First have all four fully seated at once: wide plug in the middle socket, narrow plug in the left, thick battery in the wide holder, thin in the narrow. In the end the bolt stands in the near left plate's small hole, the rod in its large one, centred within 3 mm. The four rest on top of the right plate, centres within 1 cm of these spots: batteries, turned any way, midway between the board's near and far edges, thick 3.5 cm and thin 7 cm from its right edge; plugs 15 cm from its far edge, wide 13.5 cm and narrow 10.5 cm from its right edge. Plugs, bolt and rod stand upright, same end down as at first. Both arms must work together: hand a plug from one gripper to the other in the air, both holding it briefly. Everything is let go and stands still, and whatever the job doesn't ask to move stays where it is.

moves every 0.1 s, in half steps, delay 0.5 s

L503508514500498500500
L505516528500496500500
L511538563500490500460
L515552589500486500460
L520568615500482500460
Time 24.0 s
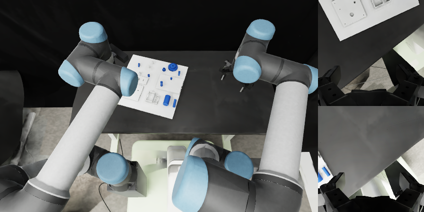C563 R574684367500600499574499433085 L445682366499600500575501434085

L520572623500482500460
L523576627498480500473
L521578629498480500483
L523578629498480498500
L523578629500480498500
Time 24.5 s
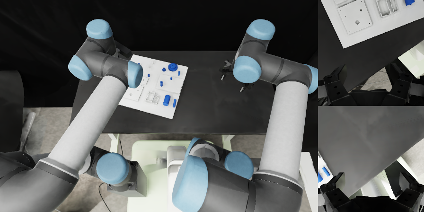C563 R574684367500600499574499433085 L447688379499600501579501439060

L523578627500480500500
L523578627500480500500
L521578627498480500500
L521578629498480498500
L520584623498482500500
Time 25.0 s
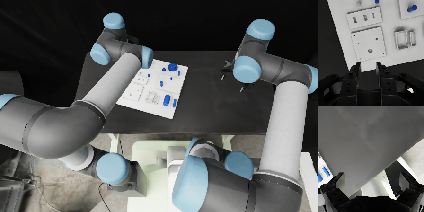C563 R574684367500600499574499433085 L453707412500600500588500453025

L520588619500482500500
L515602589500486500500
L509612566500488500500
L504592530
L501564514
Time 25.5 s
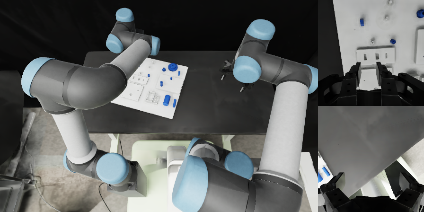C563 R574684367500600499574499433085 L458724441500600500594500467025

L498530500
L498518496
L498508494
L498508494
L498506494
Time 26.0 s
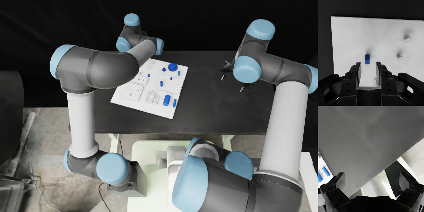C563 R574684367500600499574499433085 L461743455500600501597500474025

L498506494
L498506496
L498504498
hold
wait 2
L498506500498504500500
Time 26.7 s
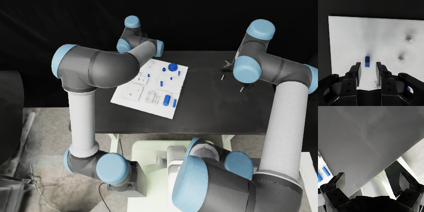C563 R574684367500600499574499433085 L461746455500600500597500475025

L496512500498508500500
L498522500500508500500
L500530502
L500528502
L500520502
L500508500
L500504500
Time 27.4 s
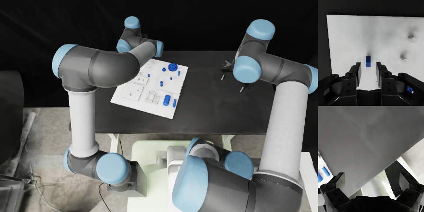C563 R574684367500600499574499433085 L460748455500600500596500471025

hold
hold
hold
R491508513500498500500 L502500502500500500475
R481518525500494500500 L500500500500500500475
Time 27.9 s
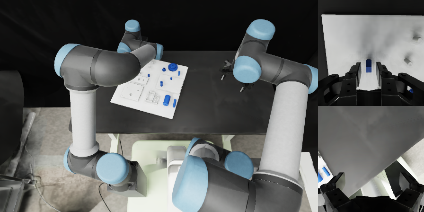C563 R574684367500600499574499433085 L460752455500600500596500471025

R459542558500486500460 L500498500500500500477
R442558581500480500460 L502496500500500500491
R425576604500476500460 L502490500500500500491
R420578610500476500460 L500482502500500500491
R418580614500474500475 L495468482
R418580614500474500483 L490458464
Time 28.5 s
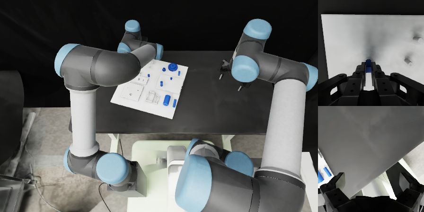C563 R571687372500600499577500436084 L460752455500600500596500471009

R418580614500474500495 L476464419
R418580616500474500500 L466476388502502500491
R418578616500474500500 L466496388
R418580614500474500500 L473506413
R418584612500474500500 L486512457
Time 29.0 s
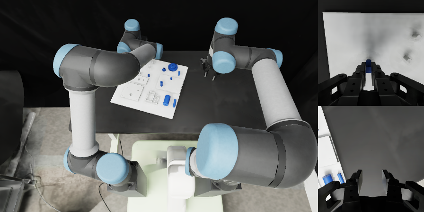C563 R555703394500600499587499451030 L460750453499600499596500471009

R422586610500474500500 L493508480
R438602587500480500500
R453614567500484500500
R476596533500492500500
R487566517
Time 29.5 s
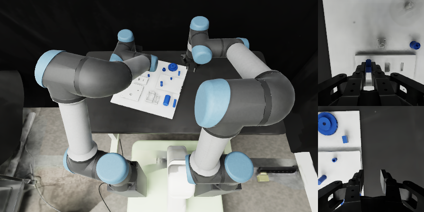C563 R536721420500600499595500469028 L453748432499600500595500470009

R496530502
R498514500
hold
hold
hold
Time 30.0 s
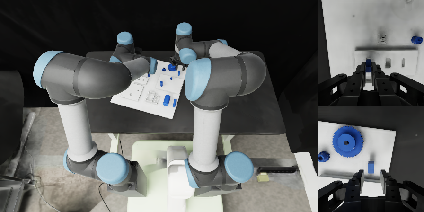C563 R525743436500600499598500482028 L453749431500600500595500470009

hold
R500504500 L500502498
R500506500 L500504496
R500512500 L500504498
R500514500 L500504500
R500518500
R500520500 L500504500
R500520500 L500506500
R500520500 L500506500
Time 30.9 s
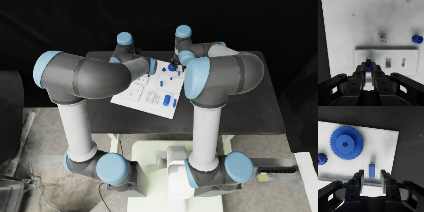C563 R525746436500600499598500482028 L453749430500600500595501470009

R500514500 L500506500
R500510500 L500508500
R500504500 L500508500
L500508500
L500508500
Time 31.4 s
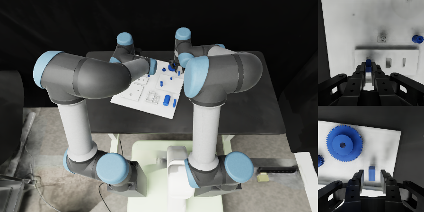C563 R525750436500600499598500482028 L453749430500600500595501470009

L500510500
L500512500
L500512500
L500510500
L500508498
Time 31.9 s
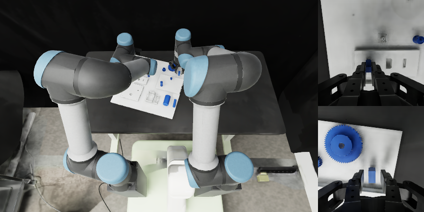C563 R525751436500600499598500482028 L453750431500600501595501470009

L500508498
L500506498
L500504500
hold
hold
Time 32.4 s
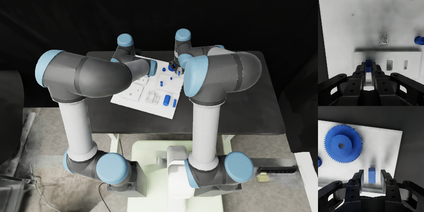C563 R525751436500600499598500482028 L453752431500600501595501470009

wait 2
R500500500500500500472 L500502500498502500514
R500500500500500500472 L502502500498502500512
R500498500500500500473 L502486500500500500512
R500498500500500500488 L502468500
R500486500502500500489 L500422500
R500478500502500500489 L502390502
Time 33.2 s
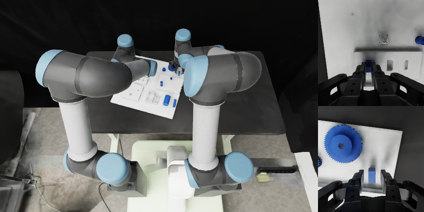C563 R525751436500600499598500482027 L453752431500600500595501470009

R486456499 L481374511
R472442497 L461384518
R430442494500504500490 L414422533
R399456489500506500490 L384452542
R363476483500508500490 L352482550
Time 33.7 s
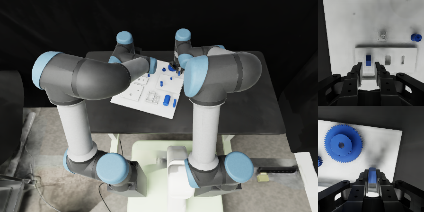C563 R525750436500600500598500482011 L453742430499600500595501470021

R353488482500508500490 L348490550
R343496480500510500490 L345496552
R343496480500510500490 L347496552
R347498480500510500490 L345496552
R353502482500510500490 L345496552
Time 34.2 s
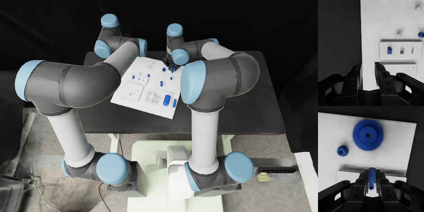C563 R508741434500600499598499479011 L433726437499600500595501470021

R385520486500508500490 L347498552
R413536491 L350500550
R456538496 L382508540
R478528499 L409514531
R496512500 L455514516
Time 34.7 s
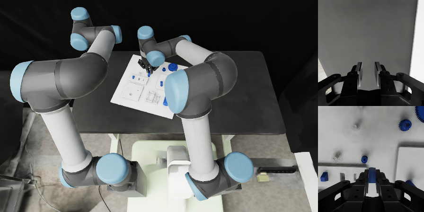C563 R473741429501600499596499472011 L397726448499600500595501470021

L478510509
L500504502
hold
hold
hold
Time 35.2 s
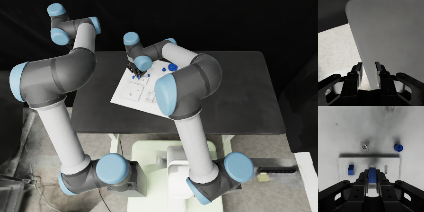C563 R462748428501600499595499470011 L372728456499600500595501470021

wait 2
R500500498
hold
R500502498
R500502500
hold
R500504500
R500506500
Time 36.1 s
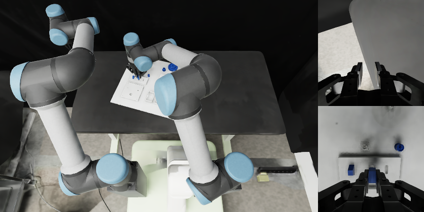C563 R462748427501600499595499470011 L371729456500600500595500470021

R500506500
R500506498
R500506498
R500506498
R500508500
R500512500
R502512500
R502512500
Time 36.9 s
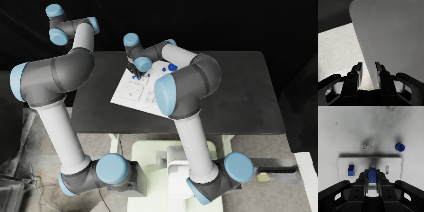C563 R462749427500600499595499470011 L371729456500600500595500470021

R502510498
R502508500
R502506500
R502504500
hold
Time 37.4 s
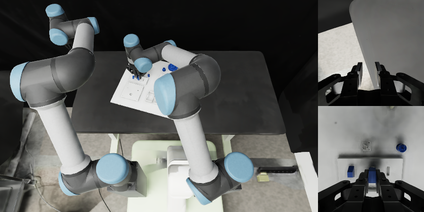C563 R462751428500600499595499470011 L371729456500600500595500470021

hold
hold
R500504498
R500504498
R500504500
R502506498
R502504498
R500504498
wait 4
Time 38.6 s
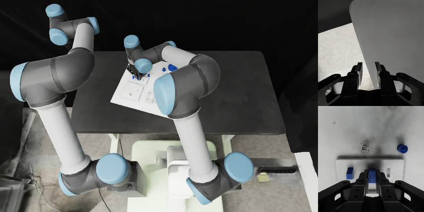C563 R462752428500600499595499470011 L371729456500600500595500470021

R500500498500502500514
R500500498500502500513
R500480498500500500513
R500460498
R510428491498500500500
R519412487498500502500
R554428459492498504500
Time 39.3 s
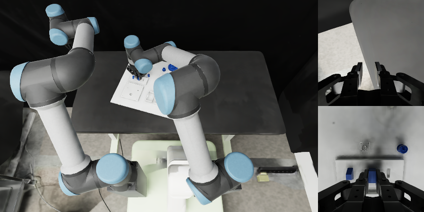C563 R462752428500600499595499469015 L371729456500600500595500470021

R585458435486496507500
R615482410478496507500
R625486403478494507500
R631490399476494507500
R631492397476494507500
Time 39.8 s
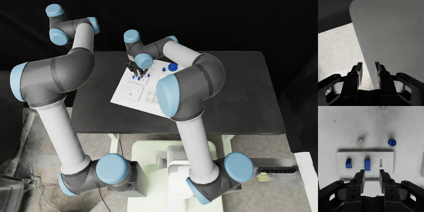C563 R464742425500600496595499470024 L371729456500600500595500470021

R631494399476496507500
R629496399478494509500
R604516420482496507500
R581538438486496505500
R542544470494498502500
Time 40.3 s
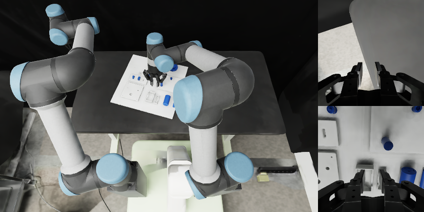C563 R490739403496598479597499475024 L371729456500600500595500470021

R521536487
R504518502
R502508502
R502498504
R502498504
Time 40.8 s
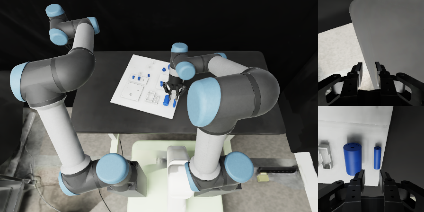C563 R514743384492593463598500478024 L371729456500600500595500470021

R502498504
R502498504
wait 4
R500508502
R498518502
R498526502
R500528500
R500520498
R500512496
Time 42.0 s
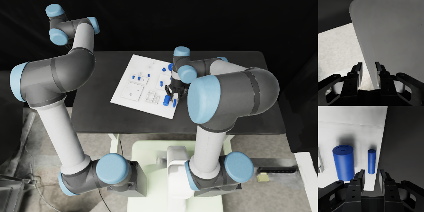C563 R516747383492593463598500479024 L371729456500600500595500470021

R500506496
R500506496
R500504496
hold
hold
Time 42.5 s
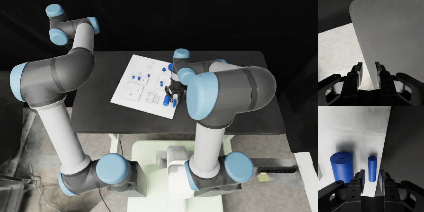C563 R516751384492593464598501479024 L371729456500600500595500470021

hold
hold
R500502500
hold
hold
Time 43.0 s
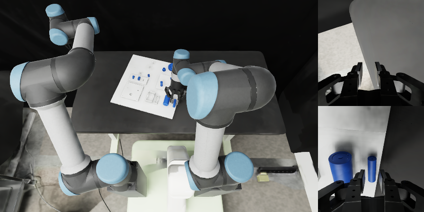C563 R516752384492593464598500479024 L371729456500600500595500470021

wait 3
R500500500500502500476
R500498500500502500476
R500496500500500500477
R500496500500500500488
R500478502500500500487
R500462502500500500487
R478432507498502500490
R457418514498504502490
R409434527494508502490
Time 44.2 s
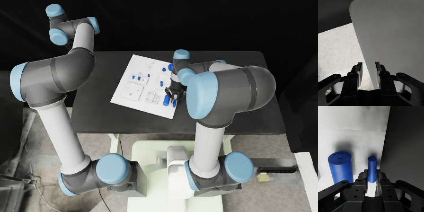C563 R516752383492593463598500478013 L371729456500600500595500470021

R378462532490510505490
R379510530490510503490
R403538525492508502490
R449550515496504500490
R474540507
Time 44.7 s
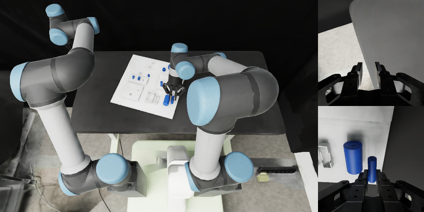C563 R510741384491592461597500476013 L371729456500600500595500470021

R498520502
R498508502
hold
hold
R500502502
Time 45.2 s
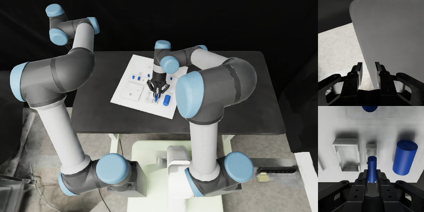C563 R490745390487589456596500471013 L371729456500600500595500470021

R500504502
R500508502
R500508502
R500510502
R500510502
R500510502
R502510502
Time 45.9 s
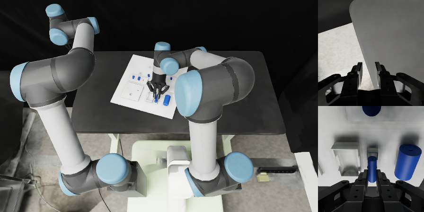C563 R490747390487589457596500471013 L371729456500600500595500470021

R502510502
R500512502
R500510500
R500508500
hold
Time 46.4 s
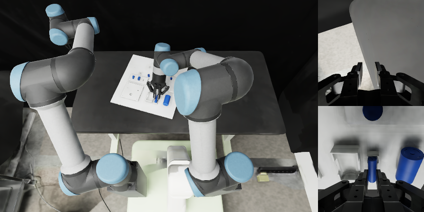C563 R490749390487589457596500471013 L371729456500600500595500470021

hold
hold
hold
R500500500500500502514
R500500500500500502507
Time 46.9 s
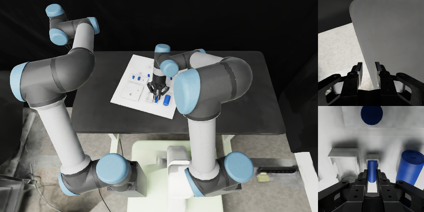C563 R490751390487589457596500471013 L371729456500600500595500470021

R500488500500500500507
R500474500
R510450499508500498500
R518432499518500497500
R548446494543498488500
R572470490563498481500
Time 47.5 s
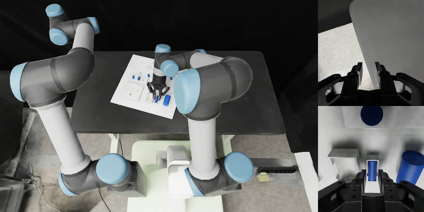C563 R490751390487589456596500471020 L371729456500600500595500470021

R573498488563498481529
R558506493551498485529
R528510497528498493528
R512506499512500497515
hold
